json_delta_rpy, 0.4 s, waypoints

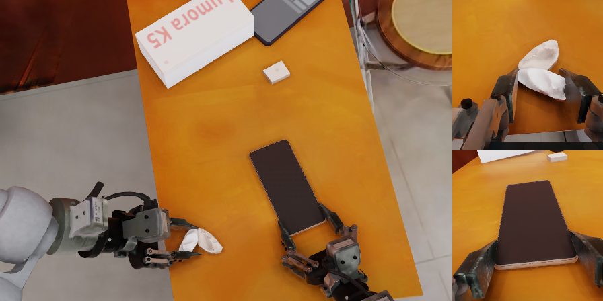R 331 -94 7, 90 21 -38, 23 -97 0, 74. L 321 86 12, -6 -74 -67, -100 7 0, 40. Camera 115 72 923, 36 -7 -93, -18 -98 0

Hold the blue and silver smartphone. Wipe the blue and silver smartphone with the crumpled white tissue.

{"right": {"position": {"x": -2.2, "y": -2.5, "z": 63.5}, "rotation": {"roll": -20.5, "pitch": -4.9, "yaw": 16.6}, "grip": 0.37}, "left": {"position": {"x": 39.2, "y": 2.0, "z": 41.3}, "rotation": {"roll": -16.3, "pitch": 1.2, "yaw": -9.9}, "grip": 0.00}}
